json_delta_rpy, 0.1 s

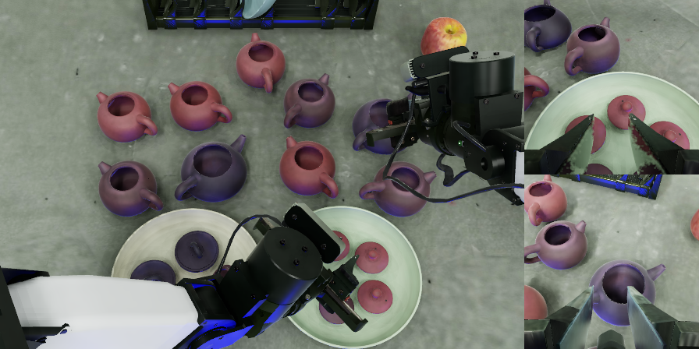R 459 -190 122, 72 26 -64, 33 -94 -1, 26. L 272 -106 72, 57 -63 -53, -75 -66 -2, 27. Camera -15 -3 724, 52 0 -85, 1 -100 1

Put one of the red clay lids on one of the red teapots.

{"right": {"position": {"x": 2.1, "y": 0.8, "z": 0.3}, "rotation": {"roll": 0.1, "pitch": -0.1, "yaw": 0.2}, "grip": 0.29}, "left": {"position": {"x": 0.4, "y": -3.2, "z": -2.5}, "rotation": {"roll": 0.1, "pitch": 0.1, "yaw": -0.6}}}
